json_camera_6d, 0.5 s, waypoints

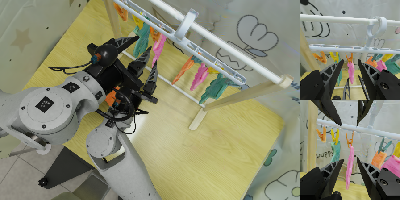R -3 -112 551, 46 -88 8, 88 44 -18, 42. L -20 -135 459, 59 -65 48, 78 61 -13, 44. Camera 800, 0 -11 -99
{"right": {"position": [-0.003, -0.112, 0.551], "rotation": [-0.128, -0.154, -0.980, 0.879, 0.440, -0.184], "gripper": 0.042}, "left": {"position": [-0.020, -0.135, 0.459], "rotation": [0.204, -0.452, -0.869, 0.783, 0.607, -0.132], "gripper": 0.044}}

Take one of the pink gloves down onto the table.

{"right": {"position": [0.020, -0.160, 0.555], "rotation": [-0.119, -0.144, -0.982, 0.888, 0.428, -0.170], "gripper": 0.043}, "left": {"position": [-0.020, -0.135, 0.459], "rotation": [0.204, -0.452, -0.869, 0.782, 0.608, -0.133], "gripper": 0.043}}
